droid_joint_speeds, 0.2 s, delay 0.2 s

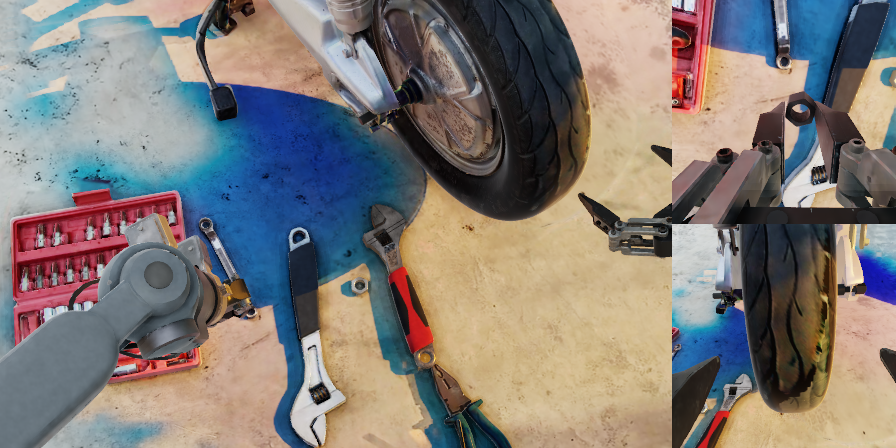R joints -101 44 53 111 41 -14 -23, 449 -362 362, 84 34 -42, 37 -93 1, 101. L joints 24 -57 41 -85 -122 22 -54, 460 68 117, 20 -22 -95, 19 -95 26, 19. Camera 103 12 1191, 38 -8 -92, -20 -98 0

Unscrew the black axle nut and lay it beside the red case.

[0.01, -0.01, -0.01, -0.01, 0.00, 0.00, 0.00, 0.00, -0.02, -0.28, 0.17, 0.28, 0.05, -0.04, -0.31, 1.00]
